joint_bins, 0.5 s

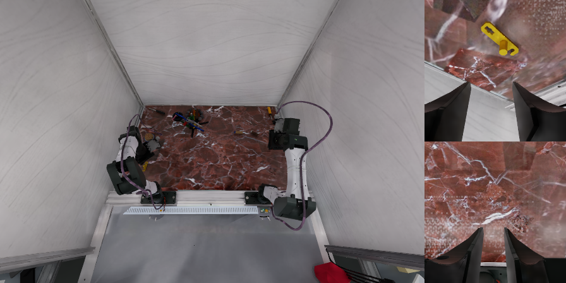R joints -10 62 70 -64 -6 -10, 239 -334 229, 58 1 -82, 2 -100 1, 23. L joints 21 82 56 -60 -2 74, 207 431 90, 6 6 -100, -79 -61 -8, 44. Camera -178 4 964, 51 -1 -86, 0 -100 1

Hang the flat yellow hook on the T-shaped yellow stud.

128 128 128 128 128 128 66 128 130 120 139 127 127 129
